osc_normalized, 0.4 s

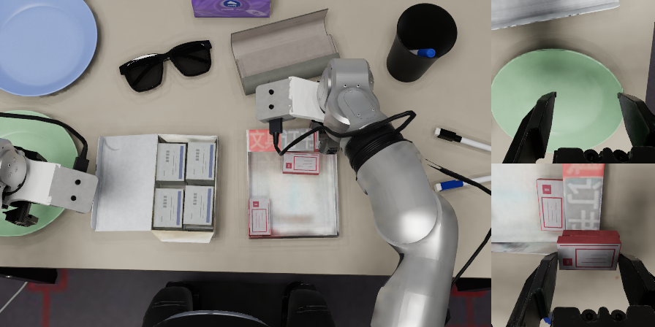R 355 -117 63, -1 0 -100, 100 3 -1, 52. L 247 272 79, -1 0 -100, -99 17 1, 57. Camera 94 -10 905, 24 1 -97, 3 -100 0

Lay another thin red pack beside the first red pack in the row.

[-0.225, 0.109, 0.096, 0.001, 0.144, 0.005, 0.07, 0.000, 0.000, 0.000, 0.000, 0.000, 0.000, -0.38]
